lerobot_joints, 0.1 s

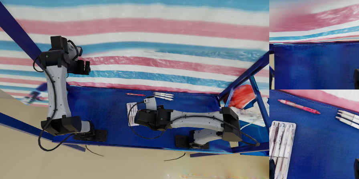R joints 83 83 60 -51 40 59, 141 -33 138, 66 13 -74, 28 -96 8, 98. L joints 13 78 99 -84 7 12, 277 352 303, 47 -2 -88, -1 -100 1, 98. Camera -161 44 924, 48 2 -88, 7 -100 2
{"right_j1.pos": 83.1, "right_j2.pos": 82.9, "right_j3.pos": 59.9, "right_j4.pos": -51.4, "right_j5.pos": 39.6, "right_j6.pos": 59.3, "right_grip.pos": 100, "left_j1.pos": 13.2, "left_j2.pos": 77.6, "left_j3.pos": 99.0, "left_j4.pos": -84.1, "left_j5.pos": 7.2, "left_j6.pos": 11.8, "left_grip.pos": 100}

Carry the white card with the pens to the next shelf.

{"right_j1.pos": 91.7, "right_j2.pos": 96.8, "right_j3.pos": 65.9, "right_j4.pos": -48.5, "right_j5.pos": 47.7, "right_j6.pos": 75.3, "right_grip.pos": 100, "left_j1.pos": 13.2, "left_j2.pos": 77.6, "left_j3.pos": 99.0, "left_j4.pos": -84.1, "left_j5.pos": 7.2, "left_j6.pos": 11.8, "left_grip.pos": 100}
